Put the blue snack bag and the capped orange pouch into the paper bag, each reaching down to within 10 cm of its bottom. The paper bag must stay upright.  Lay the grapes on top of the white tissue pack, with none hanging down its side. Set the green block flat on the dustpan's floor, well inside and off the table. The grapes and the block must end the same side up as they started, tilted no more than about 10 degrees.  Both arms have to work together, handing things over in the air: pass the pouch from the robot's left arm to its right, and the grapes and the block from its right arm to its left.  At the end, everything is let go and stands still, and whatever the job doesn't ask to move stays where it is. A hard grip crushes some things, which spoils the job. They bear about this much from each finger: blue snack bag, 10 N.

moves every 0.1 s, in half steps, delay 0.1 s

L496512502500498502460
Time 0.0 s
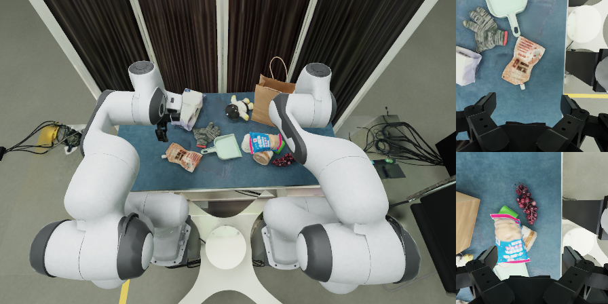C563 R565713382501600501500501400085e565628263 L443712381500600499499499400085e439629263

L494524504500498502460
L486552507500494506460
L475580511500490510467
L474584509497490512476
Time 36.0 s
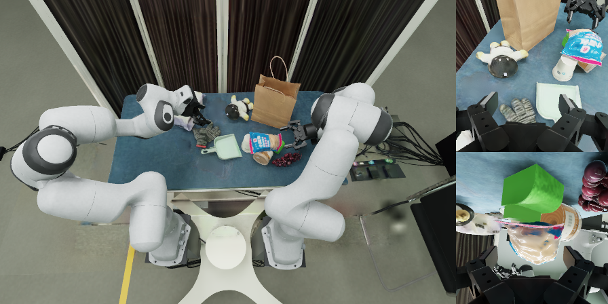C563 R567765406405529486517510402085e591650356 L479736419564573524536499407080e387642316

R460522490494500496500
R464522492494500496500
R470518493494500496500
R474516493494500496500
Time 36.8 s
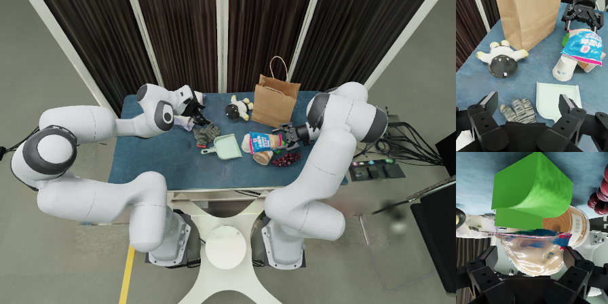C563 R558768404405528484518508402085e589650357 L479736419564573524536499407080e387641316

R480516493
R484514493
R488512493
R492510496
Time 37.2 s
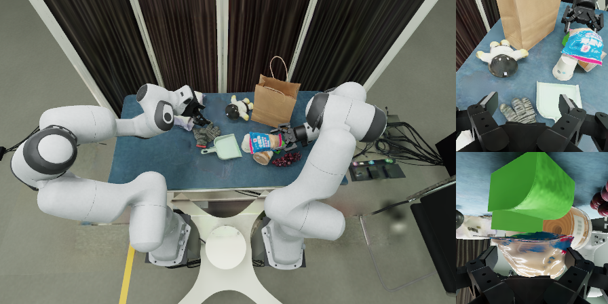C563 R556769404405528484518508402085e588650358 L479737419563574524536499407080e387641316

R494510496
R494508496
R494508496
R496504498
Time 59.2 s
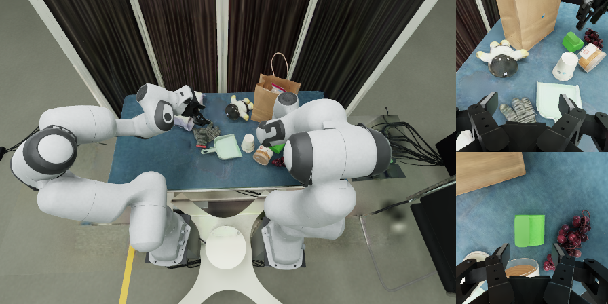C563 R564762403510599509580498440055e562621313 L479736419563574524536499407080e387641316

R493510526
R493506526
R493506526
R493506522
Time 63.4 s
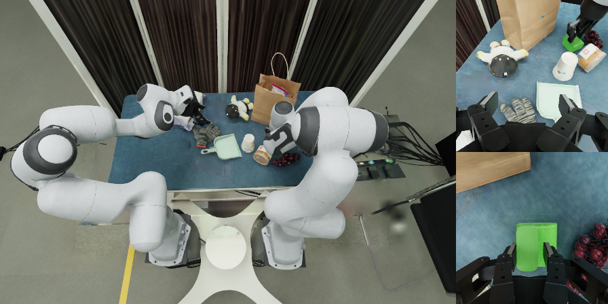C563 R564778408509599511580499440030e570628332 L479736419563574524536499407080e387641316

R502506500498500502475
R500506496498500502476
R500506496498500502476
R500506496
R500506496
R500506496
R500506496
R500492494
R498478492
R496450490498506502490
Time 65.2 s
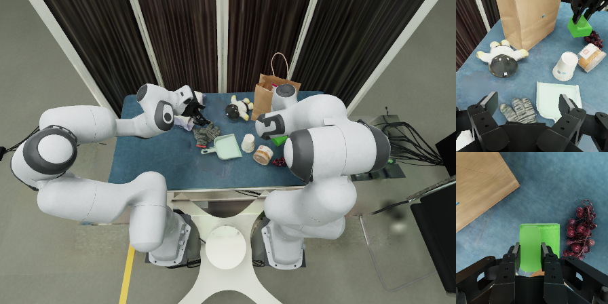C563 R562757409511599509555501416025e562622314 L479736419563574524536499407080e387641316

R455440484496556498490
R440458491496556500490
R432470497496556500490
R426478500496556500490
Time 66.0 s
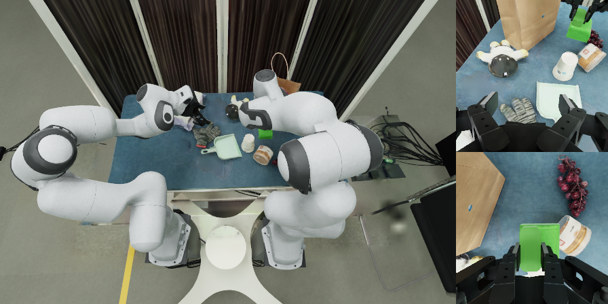C563 R545746412514599502502502400025e558622312 L479736419563574524536499407080e387641316

R425490512494554500490
R423490512494554500490
R423488512494554498490
R425488512494554498490
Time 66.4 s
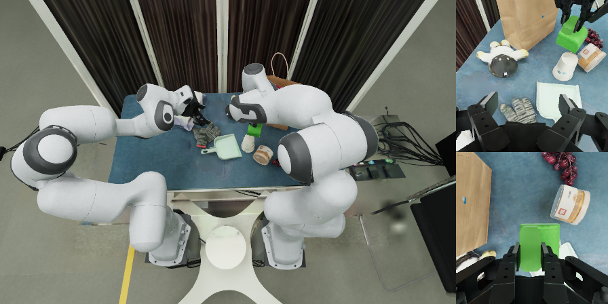C563 R533746415513599498473502404025e559623318 L479736419563574524536499407080e387641316

R425486512494554498490
R425486512492554498490
R425486512492554498490
R423486514494554498490
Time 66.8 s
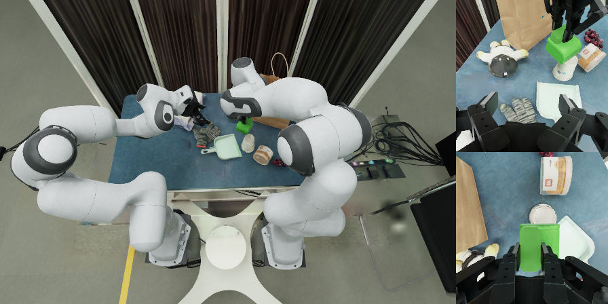C563 R522745418511599494447501415025e559625325 L479736419563574524536499407080e387641316

R421486514494554498490
R421484514494554498490
R425484512494552498490
R446484507494536498490
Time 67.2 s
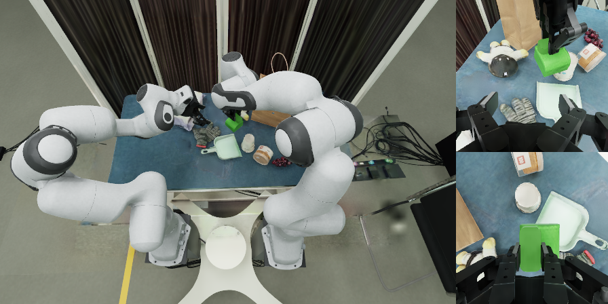C563 R511744422508599491426500433025e558628332 L479736419563574524536499407080e387641316

R454484506494532498490
R462484504494530498490
R464484504494528498490
R466484500496524498490
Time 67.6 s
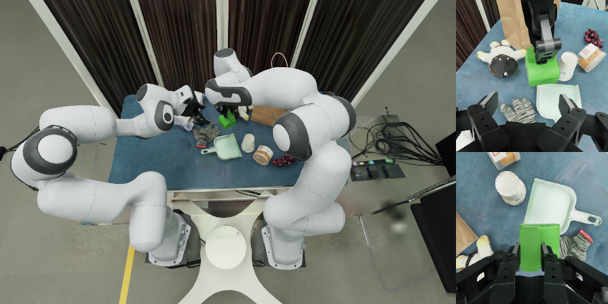C563 R503743424506599489415500448025e557630337 L479736419563574524536499407080e387641316

R470484499496520498490
R474482495494516498490
R478482493494514498490
R480482493494512498490
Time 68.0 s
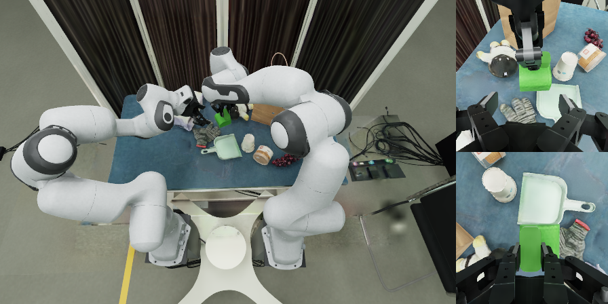C563 R499743426505599488409499458025e556632340 L479736419563574524536499407080e387641316

R478482493496512498490
R480482493496512498490
R485482489496508498490
R491482488496504498490
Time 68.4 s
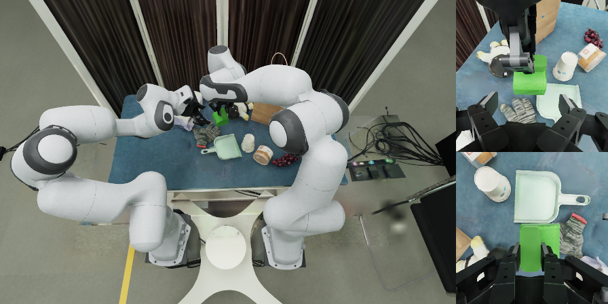C563 R496743427504599488407500464025e555633342 L479736419563574524536499407080e387641316

R497482488
R499482486
R499482486
R499482486494498498490
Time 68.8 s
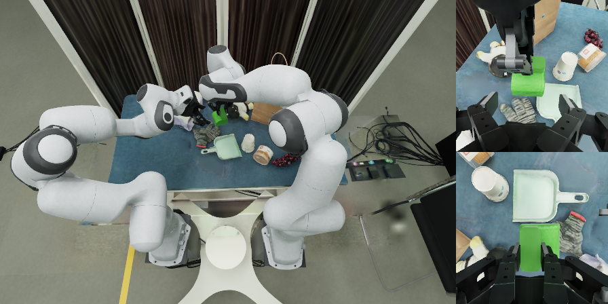C563 R496743427504599488406500465025e555633342 L479736419563574524536499407080e387641316

R497484488
R496486490
R498492492
R498494494
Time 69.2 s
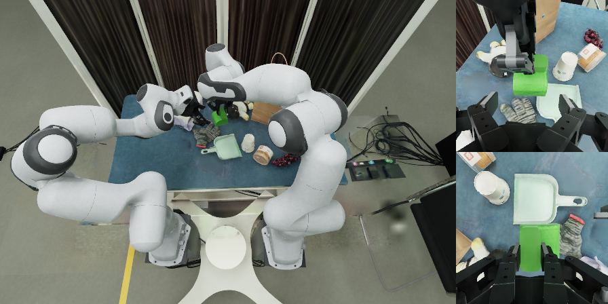C563 R496742426506599486406500465025e555633342 L479736419563574524536499407080e387641316

R500496494
R502496496
R502496496
R502498498
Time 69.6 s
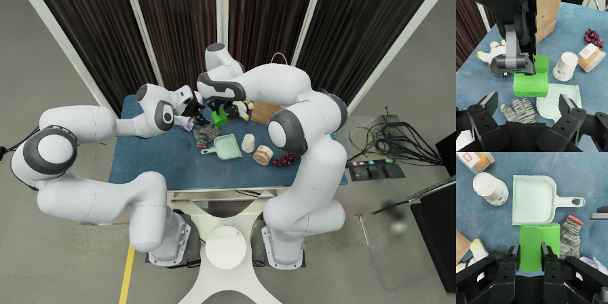C563 R495741426505599485406500465025e555633342 L479736419563573524536499407080e387641316

hold
R504502498
R504502498
R504502498
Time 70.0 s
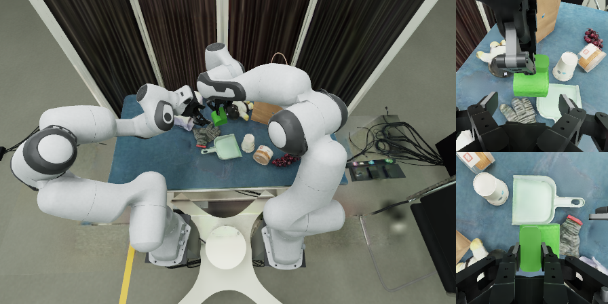C563 R495741426505599486406500465025e555633341 L479736419563573524536499407080e387641316

R504502498
R504502498
hold
hold
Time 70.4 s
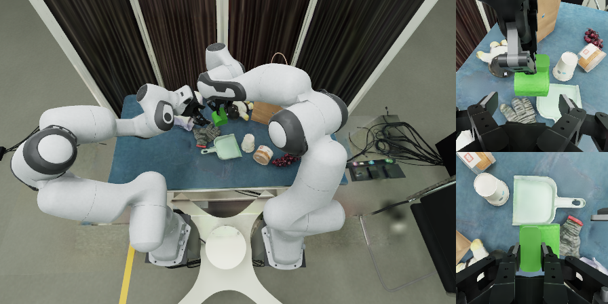C563 R496741425505599485406500465025e555633341 L479736419563573524536499407080e387641316

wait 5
L506504500
L510510502
L526526509
L535538514
L535538512
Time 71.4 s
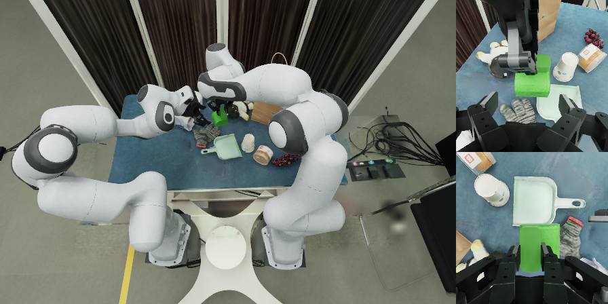C563 R496741425505599485406500465025e555633341 L480737419564573525536500407080e388642318

L533538514
L525534517
L519532521
L517528523
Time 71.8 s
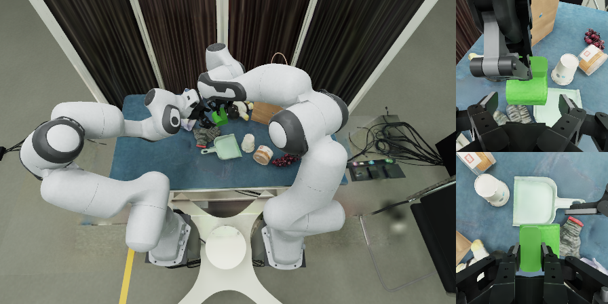C563 R496741425505599485406500465025e555633341 L486742419564573524536499407080e389643325

L513524523
L513520521
L511520521
L509520518
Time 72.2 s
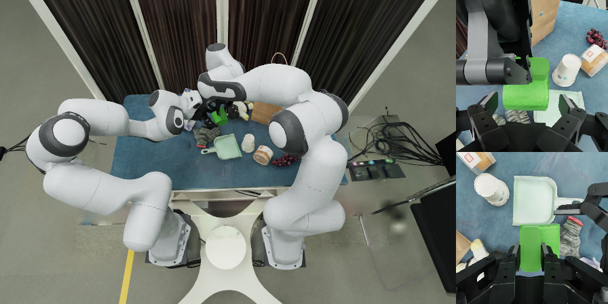C563 R496741425505599486406500465025e555633341 L488745420565573524536499407080e390644329

L509520518
L505516516
L503512516
L501508514
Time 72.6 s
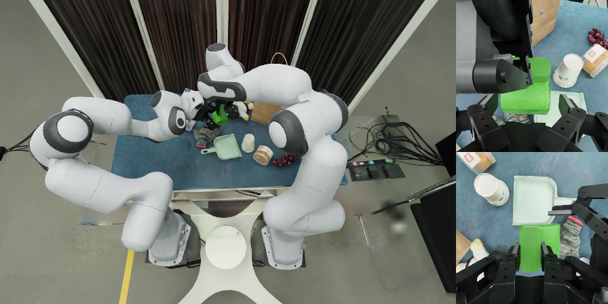C563 R496741425505599486406500465025e555633341 L490747420564573524536499407080e391644332

L499506514
L499506514500500504460
L499506512500500504460
L500506510500500504460
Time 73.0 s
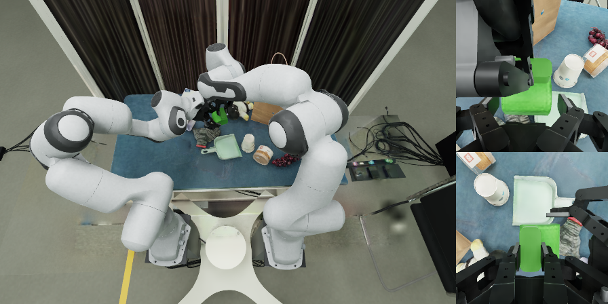C563 R496741425505599486406500465025e555633341 L490747421564573524536499407072e391645332

L498506508500500504460
L496504504500500502460
L494504504500500502460
R496500496 L494504502500500502460
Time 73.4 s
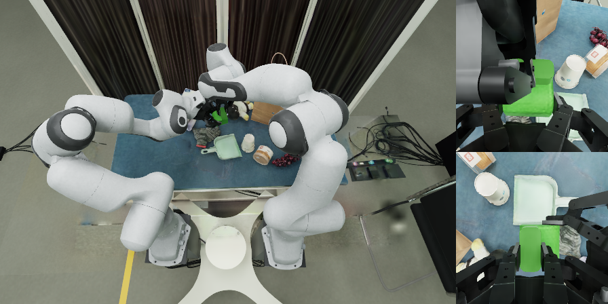C563 R496741426505599486406500465025e555633341 L490747422564573524536499407058e392644334

R496500496 L494504502
R496500496 L494504502
R496498496 L494502502
R498498496 L494502502
R498498496 L496502502
R498498496 L496502502
R498498496 L496502502
R498498496 L496502502
R498498496 L496502502
R498498496 L496500502
R498498496 L496500502
R498498496 L496500502
R498496496500500500518 L496500502
R498496496500500500518 L496500502
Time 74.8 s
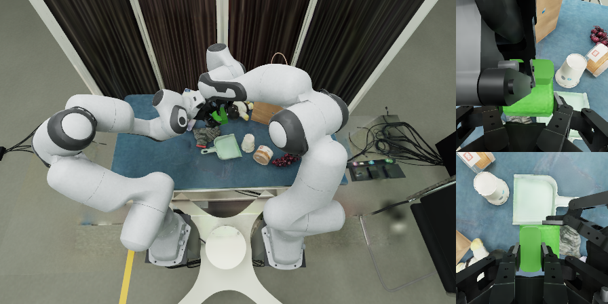C563 R496741426505599486406499465025e555633341 L490748422564573524536500407058e393644334

R498496496500500500518 L496500502
R500496498500500498511
R506480502 L506498494
R508466506 L508498492
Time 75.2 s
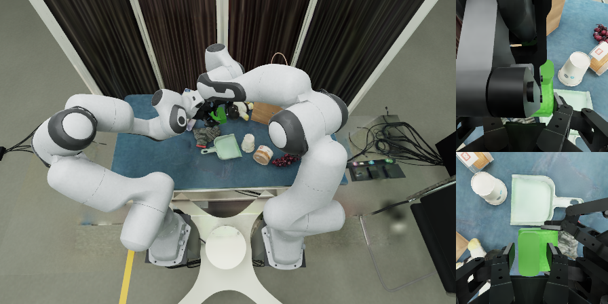C563 R495741425504599486407499464043e555633341 L489748423563574525537500407058e393644334

R516452505500496500534 L508498492
R524446501500492502534 L508500492
R545472488500482504531 L506502490
R565502475502476504522 L506504490
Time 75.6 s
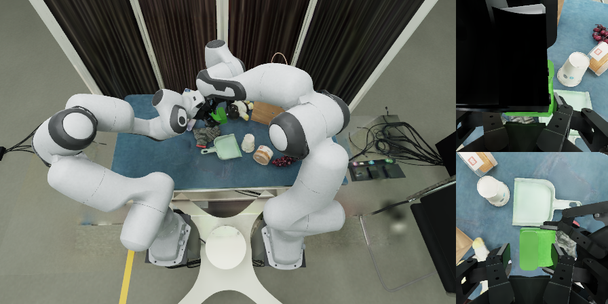C563 R496736424505599486408499462059e555631338 L489748423563574524536500407058e393644334

R582530462502470504513 L505506488
R566534469502478504505 L504504490
R566540467504478504500 L504506492
R566540467506474506500 L504508492
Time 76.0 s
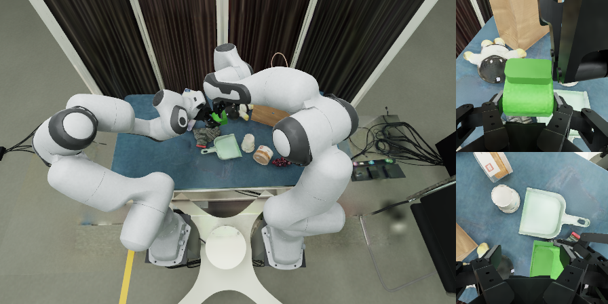C563 R505738420505599485413497451076e557628332 L490749422563574524535500406058e393644334

R572544463506470508500 L506510490
R564536469506476506500 L504510492
R568536469508476506500 L504512490
R570538467508474506500 L504514490
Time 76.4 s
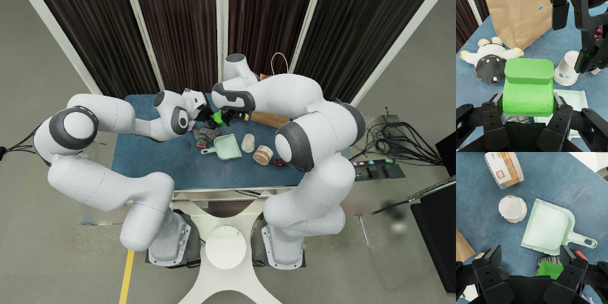C563 R513744414504599485420494440076e558626328 L491750421563574522535499406058e394644334

R576542464508470506500 L506516490502500498490
R566534469508476506500 L506514492
R568536469508474506500 L508514492
R568536467508472506500 L508516490
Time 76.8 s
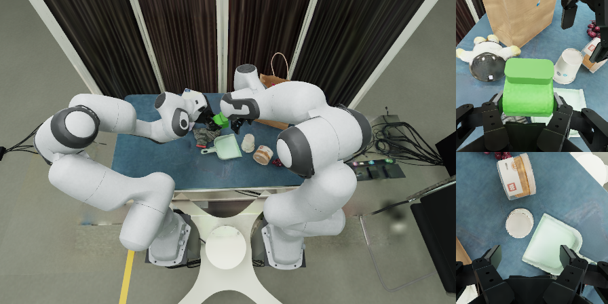C563 R522750408503599486429493430076e558624323 L491752419563575521534498406058e394644335

R574540464508470506500 L509518488
R561532471508476504500 L509516488
R565534473508474506500 L511518487
R569534473508470506500 L511520485502500496490
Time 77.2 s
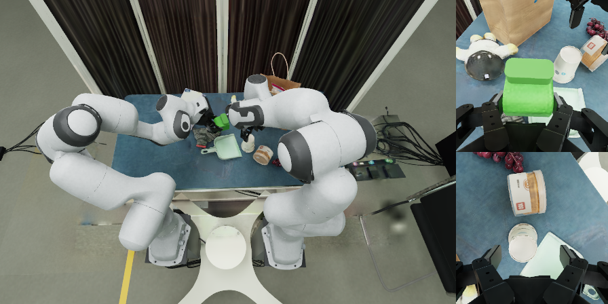C563 R531756402502599487439491421076e559623319 L492754418563575521534499406058e395644337

R573536472508466508500 L513522485
R583536472508462508500 L515524481
R587534474508458510500 L517526479
R573526482508464508500 L517522481
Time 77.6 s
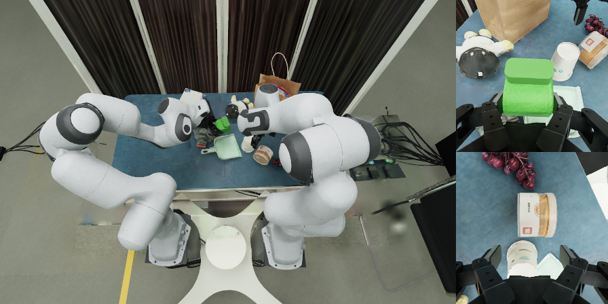C563 R541762397500599488453490412076e560622317 L494757415562575521533498406058e395645339

R575520488510460508500 L517526479502502496490
R578516492512454511500 L519528479
R586512496511448513500 L521532477504502496490
R592512496511446513500 L523534473504500494490
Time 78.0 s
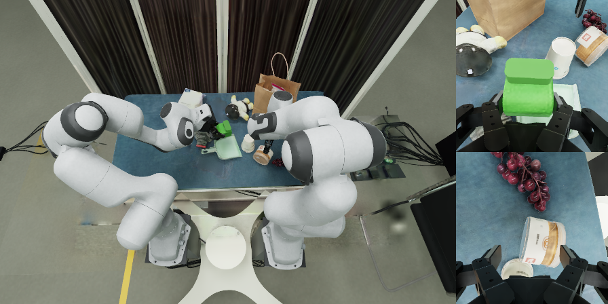C563 R552766394497599490473489404076e561622316 L495761412562576520532498405058e397646342

R594510499511444513500 L525534471504500494490
R594510501511444513500 L526534469504500494490
R592512500511444513500 L524534469504500494490
R590512502509446512500 L523532471504500494490
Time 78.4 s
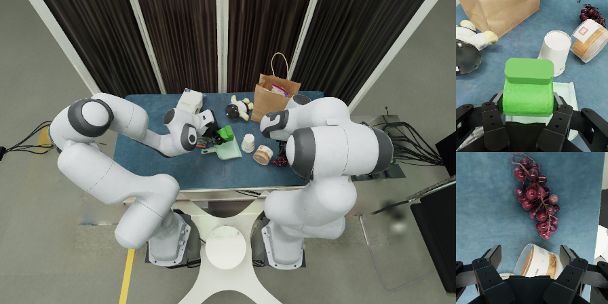C563 R565767392492599492501492400076e564622315 L498766409562576520532499405058e398649346

R566512503508460508500 L519524479504500494490
R558514505508464508500 L517520481504500494490
R548514504506466508500 L515516485504498494490
R546516506506468506500 L513514485504498496490
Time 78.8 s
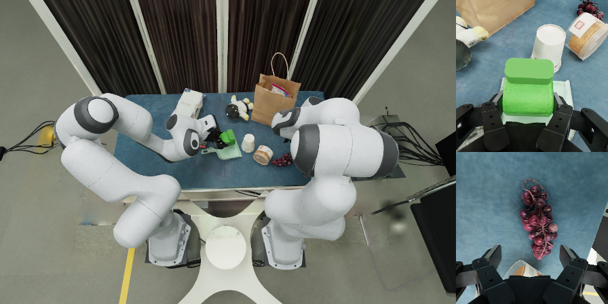C563 R576768391489599493522496403076e567622315 L500770406563575520532500405058e399651350

R544514508504474506500 L513512485
R540514510504478506500 L513510487
R535512512502480506500 L510506490
R531512514502482504500 L508506492
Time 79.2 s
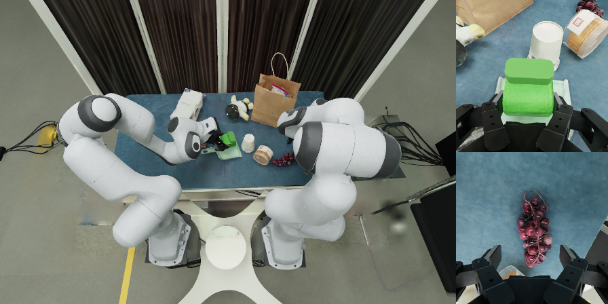C563 R581768390487599493534498406076e568622316 L501772404562575521532500405058e401652352

R529512513502484504500 L506504492502500494490
R529512513500486504500 L506504492502500494490
R529510511500486504500 L508504492502500494490
R525510511500488504500 L508504492502498494490
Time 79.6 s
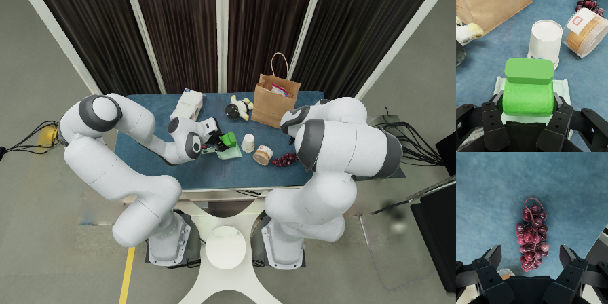C563 R584769390486599494541500409076e569622317 L501772404562575521531500405058e401652352

R519508511500492504500 L508502494502498494490
R515508511498494504500 L508502494
R512508511 L508500492
R510508510 L506500494
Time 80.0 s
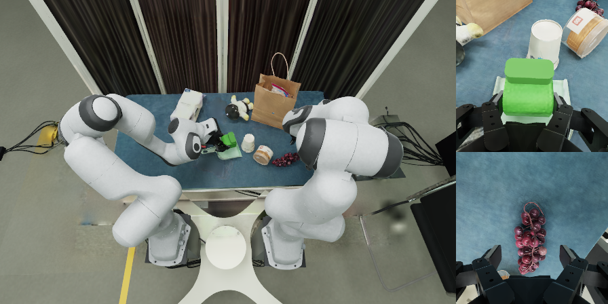C563 R585769390486599494544501410076e570623318 L501773404563575521532500405058e400653353

R510506510 L506500494
R510506510 L504500494
R508506506
R504504504
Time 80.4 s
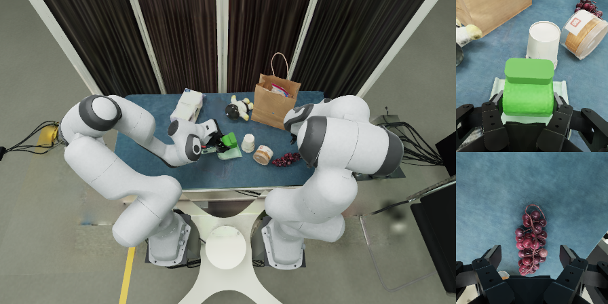C563 R586770391485599493545500411076e571623319 L502773403564574522532500405058e399655353

hold
hold
hold
R498496498
